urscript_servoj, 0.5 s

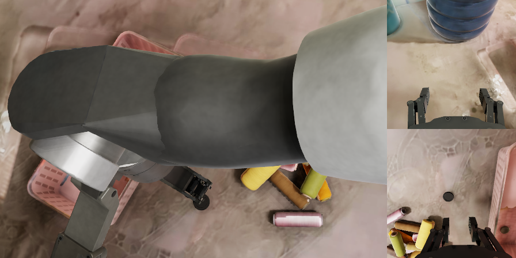R joints 99 17 -116 -117 9 24 63, 247 -23 71, -1 -1 -100, 33 95 -1, 29. L joints 75 33 -82 -125 -52 33 -53, 257 438 240, 74 -30 -60, -36 -93 1, 72. Camera 187 -178 692, 18 24 -95, 20 -96 -20
servoj([1.7360, 0.2891, -2.0262, -2.0406, 0.1592, 0.4184, 1.0962]) # right
rq_move(153) # right
servoj([1.3012, 0.5754, -1.4254, -2.1829, -0.9120, 0.5844, -0.9236]) # left
rq_move(0) # left

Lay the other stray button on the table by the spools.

servoj([1.7570, 0.0670, -1.9740, -1.5864, 0.2462, 0.1778, 1.1707]) # right
rq_move(151) # right
